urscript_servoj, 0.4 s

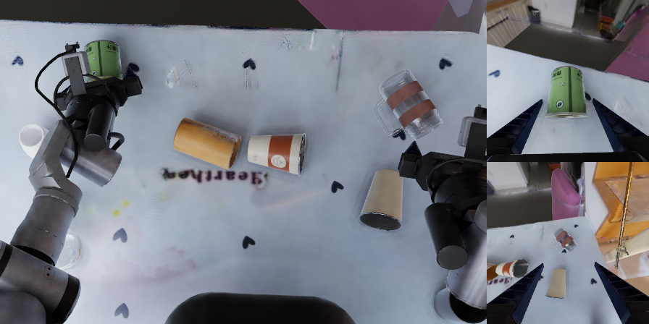R joints -35 -94 45 -137 -28 59 -3, 421 -333 240, 74 -10 -67, -14 -99 0, 102. L joints -44 24 -23 -42 1 20 37, 631 289 40, 82 8 -56, 19 -97 14, 103. Camera 118 -13 1130, 29 1 -96, 3 -100 0
servoj([-0.6032, -1.6368, 0.7877, -2.3852, -0.4847, 1.0334, -0.0524]) # right
rq_move(3) # right
servoj([-0.7596, 0.4240, -0.3937, -0.7273, 0.0096, 0.3558, 0.6374]) # left
rq_move(2) # left

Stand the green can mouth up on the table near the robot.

rq_move(0) # right
servoj([-0.7875, 0.4150, -0.4061, -0.6583, 0.0237, 0.3201, 0.6468]) # left
rq_move(137) # left
